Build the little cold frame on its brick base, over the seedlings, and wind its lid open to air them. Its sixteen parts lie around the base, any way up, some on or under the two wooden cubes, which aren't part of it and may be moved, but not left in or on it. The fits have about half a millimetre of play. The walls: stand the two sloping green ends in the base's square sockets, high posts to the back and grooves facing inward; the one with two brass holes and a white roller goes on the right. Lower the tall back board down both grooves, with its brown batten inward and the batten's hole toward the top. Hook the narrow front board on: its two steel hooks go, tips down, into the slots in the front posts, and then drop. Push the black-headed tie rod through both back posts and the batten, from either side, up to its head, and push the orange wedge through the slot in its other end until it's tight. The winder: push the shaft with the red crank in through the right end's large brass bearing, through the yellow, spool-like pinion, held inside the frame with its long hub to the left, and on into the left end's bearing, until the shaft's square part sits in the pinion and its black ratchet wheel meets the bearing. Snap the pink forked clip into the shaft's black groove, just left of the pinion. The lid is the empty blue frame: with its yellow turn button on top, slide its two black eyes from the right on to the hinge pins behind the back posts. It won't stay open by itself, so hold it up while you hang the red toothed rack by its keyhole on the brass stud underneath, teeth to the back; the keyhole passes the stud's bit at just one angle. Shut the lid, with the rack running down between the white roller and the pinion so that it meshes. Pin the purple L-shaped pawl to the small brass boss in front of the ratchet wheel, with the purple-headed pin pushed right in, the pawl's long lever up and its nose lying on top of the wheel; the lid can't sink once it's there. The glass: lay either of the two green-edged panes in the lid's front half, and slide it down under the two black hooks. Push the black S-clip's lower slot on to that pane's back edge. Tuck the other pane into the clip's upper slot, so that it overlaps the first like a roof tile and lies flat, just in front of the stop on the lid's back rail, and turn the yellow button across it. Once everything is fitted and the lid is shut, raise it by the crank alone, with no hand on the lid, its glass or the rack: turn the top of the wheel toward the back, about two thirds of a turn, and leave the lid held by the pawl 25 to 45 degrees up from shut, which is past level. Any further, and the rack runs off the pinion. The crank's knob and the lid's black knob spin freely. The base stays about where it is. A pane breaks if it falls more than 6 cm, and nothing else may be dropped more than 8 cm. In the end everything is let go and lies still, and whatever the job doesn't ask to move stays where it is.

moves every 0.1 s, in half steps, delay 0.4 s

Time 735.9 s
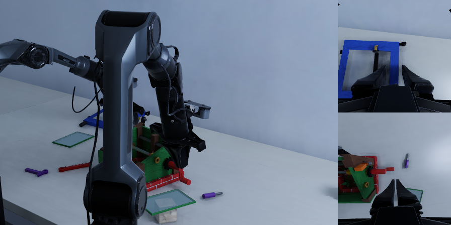C517 R509620538518597516566500425006 L466637667534579550583500444043

L498500500500500500479
L500500500500500500479
L500500500500500500479
R504486504504494494540 L498492500
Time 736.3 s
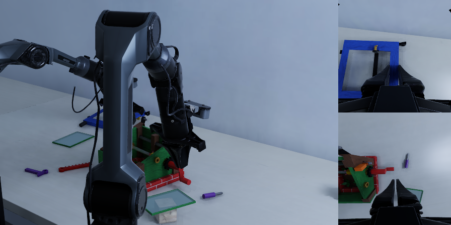C517 R509620538518597516566500425006 L466637667534579550583500444022

R510474508511488488540 L498486500
R523448519519472475535 L498468500
R535428530530458463516 L498452498
R540404546537440448505 L505424486498498494490
R539390556541428438500 L515398475497496486490
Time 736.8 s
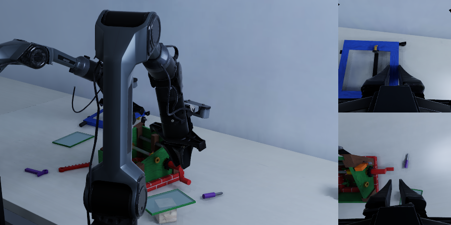C517 R510619537519597516567499426030 L466637667534579550583500444022

R521382559543420432500 L526380451491490476490
R503378560543416430500 L531376429484486467490
R473372555547416432500 L537382398470480459490
R452366550551416436500 L542388374460476452490
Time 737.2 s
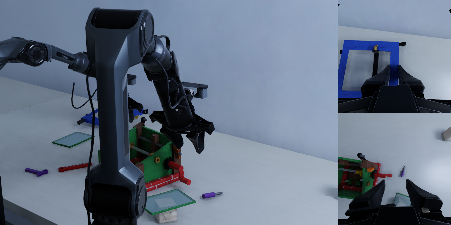C517 R515608541532588535581494442055 L465633665533581548584498445022

R426362537557418437500 L539396360452472452490
R413358524561422437500 L537402354448472451490
R398366503561426433500 L529408349446472453490
R393376487560432427500 L523410349444472455490
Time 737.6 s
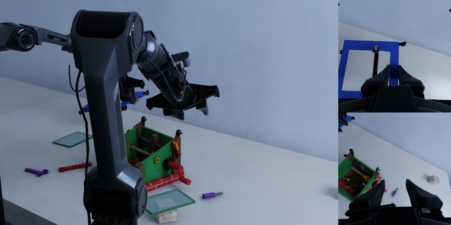C517 R515589549536562570593471478055 L468616654542580543587478455021

R385398468554436424500 L515414347440472457490
R382418458548436420500 L509416344436472459490
R373446444542434416500 L501418344432472463490
R365468433538434414500 L498420342430472465490
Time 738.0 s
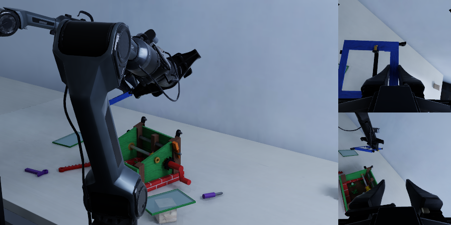C517 R501568551514527595581441504055 L473603631555578529583448482022

R371486428534438422500 L488424341425474468490
R383496428529444429500 L482428341421474472490
R413502444522458449500 L471434342417474476490
R434504457516468465500 L466438342413476480490
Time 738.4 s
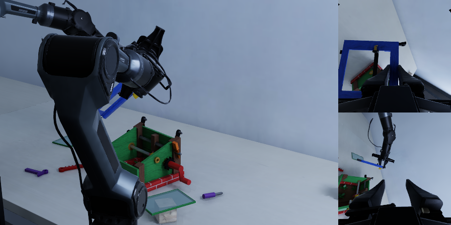C517 R481557544484503599544411510055 L474591606567573513571431518022

R463500476509482482500 L457450344407476486490
R479496487506490492500 L451458345402476489490
R490494494504494498500 L450474363410478498490
R492494496 L454486382418482502490
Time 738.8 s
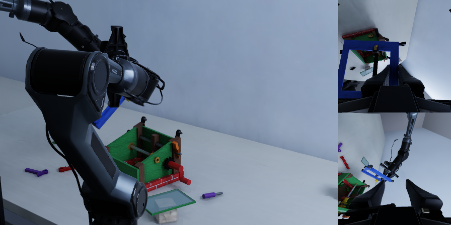C517 R465557534458500591509400504055 L472581583576565498557436552022

R492494498 L466496416438488505490
R494494498 L475502441456492506490
R496494498 L488498467476494503490
R498496500 L493492480486498499490
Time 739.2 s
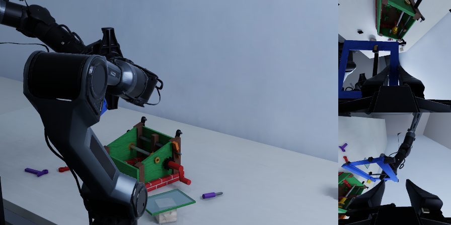C517 R461557531453501588500400502055 L463575557581555478542473587022

L499488488494500498490
L500488490
L500488492
L500490492
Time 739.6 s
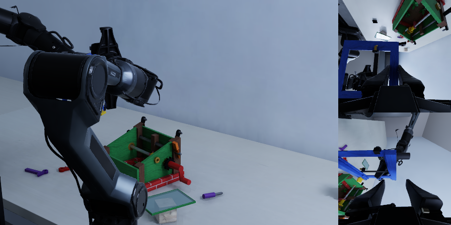C517 R460557530451500587500400501055 L459576549581552471537494593022

L500490494
L500492496
L500494496
L500496498
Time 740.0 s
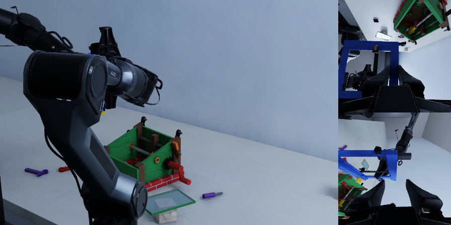C517 R460557530451500587500400500055 L459576549581551471537495593022

hold
hold
hold
R496500510
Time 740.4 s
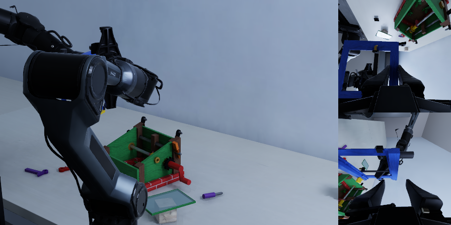C517 R460557530451500587500400500055 L459575548581551470537496593022

R491500520
R484500533
R484504549
R486504549
R488504543498502500500
R490502534
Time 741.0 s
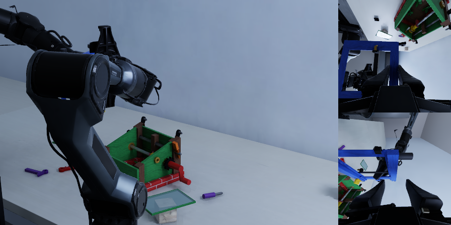C517 R459556531450498587501400498055 L459575548581551470537496593022

R493502524
R497504516
R500502510
R500504506
